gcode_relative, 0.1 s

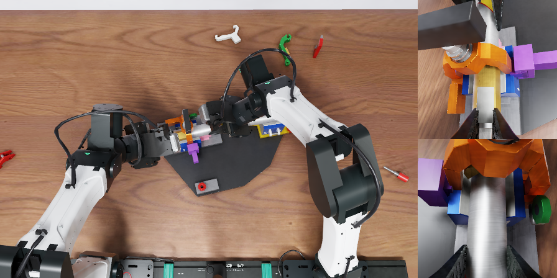R 359 14 69, -10 70 -71, 97 23 9, 30. L 312 127 112, 42 -60 -68, -91 -22 -36, 12. Camera 41 24 908, 32 0 -95, 0 -100 0

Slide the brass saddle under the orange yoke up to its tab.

T1 G91 G1 X-0.1 Y0.5 Z0.2 A-0.4 B1.4 C0.0 S0.0
T2 G91 G1 X2.3 Y0.4 Z0.7 A-0.7 B2.6 C0.0 S0.0
